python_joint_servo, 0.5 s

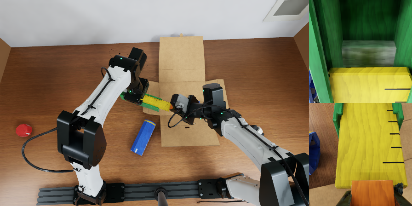R joints 12 86 40 -4 -43 -41, 312 -64 116, 33 76 -56, 93 -37 3, 20. L joints -23 117 100 -70 9 -89, 367 69 111, -1 -17 -99, 92 -39 5, 47. Camera 68 20 797, 37 -1 -93, -4 -100 -1
right.servo_j([0.205, 1.493, 0.703, -0.077, -0.746, -0.715])
right.gripper.move(0.020)
left.servo_j([-0.396, 2.045, 1.753, -1.221, 0.159, -1.555])
left.gripper.move(0.047)

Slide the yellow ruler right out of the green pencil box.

right.servo_j([-0.040, 1.415, 0.666, -0.327, -0.900, -1.035])
right.gripper.move(0.016)
left.servo_j([-0.388, 2.038, 1.742, -1.211, 0.154, -1.554])
left.gripper.move(0.037)
